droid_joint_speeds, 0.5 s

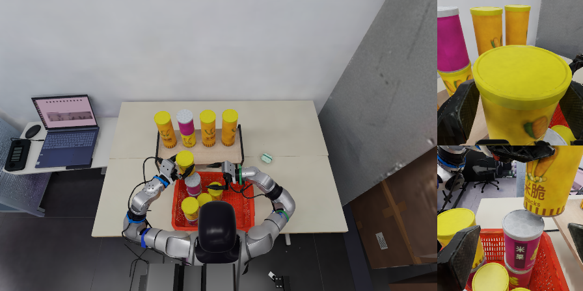R joints -62 -53 25 -19 73 40 36, 260 33 260, 4 98 -18, 100 -4 0, 80. L joints -36 71 22 -27 -97 56 -2, 308 122 314, 75 -66 -10, -66 -75 -2, 66. Camera -129 11 1174, 50 -2 -86, -3 -100 1

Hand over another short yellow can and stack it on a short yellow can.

[-0.11, 0.03, 0.03, 0.21, -0.06, 0.00, 0.12, 0.02, -0.12, -0.03, -0.13, -0.06, -0.09, -0.02, 0.08, 0.34]
